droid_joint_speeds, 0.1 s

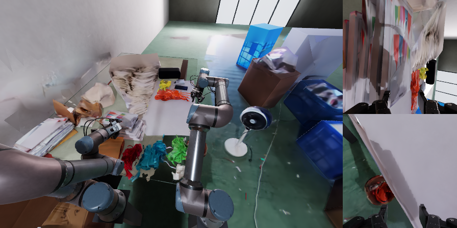R joints 81 -32 35 -85 -84 33, 828 -245 103, -12 11 -99, 66 75 1, 53. L joints 77 -97 159 -212 -88 84, 434 321 209, 85 -18 -49, 50 1 86, 46. Camera -129 -55 923, 69 3 -72, 5 -100 1

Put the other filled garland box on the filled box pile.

done
